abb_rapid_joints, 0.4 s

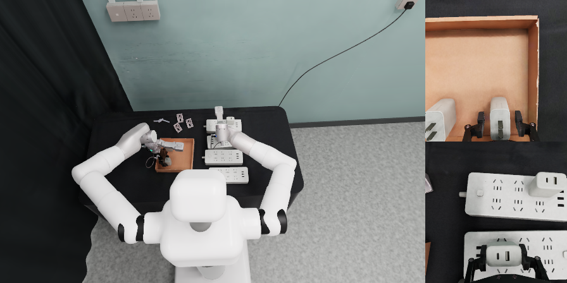R joints 70 24 -80 -78 120 32 -63, 574 -98 82, 51 2 -86, 4 -100 0, 48. L joints -90 45 114 -81 -28 23 -57, 449 206 42, -1 -21 -98, -100 7 -1, 47. Camera -197 -34 1317, 51 -2 -86, -5 -100 -1
T_ROB_R: MoveAbsJ [69.8,24.2,-80.5,-78.3,119.8,32.2,-62.5], vmax, fine, tool0;
T_ROB_R: g_MoveTo 47.5;
T_ROB_L: MoveAbsJ [-89.7,45.4,113.5,-81.2,-27.5,23.3,-56.8], vmax, fine, tool0;
T_ROB_L: g_MoveTo 47.0;

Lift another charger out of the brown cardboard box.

T_ROB_R: MoveAbsJ [69.6,24.2,-80.7,-78.0,119.6,31.9,-62.1], vmax, fine, tool0;
T_ROB_R: g_MoveTo 2.8;
T_ROB_L: MoveAbsJ [-89.8,45.3,113.5,-81.6,-27.6,24.4,-56.6], vmax, fine, tool0;
T_ROB_L: g_MoveTo 3.6;
